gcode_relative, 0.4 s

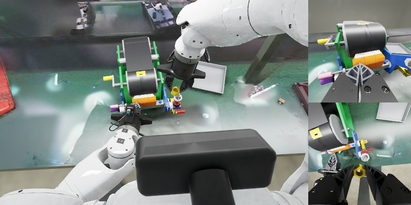R 410 -48 262, -6 13 -99, -17 -98 -11, 27. L 431 95 135, 89 -16 -42, -17 -98 -1, 0. Camera 11 48 872, 50 -3 -87, -5 -100 0

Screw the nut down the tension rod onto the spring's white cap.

T1 G91 G1 X8.3 Y-15.1 Z3.6 A-4.8 B-1.6 C3.9 S0.0
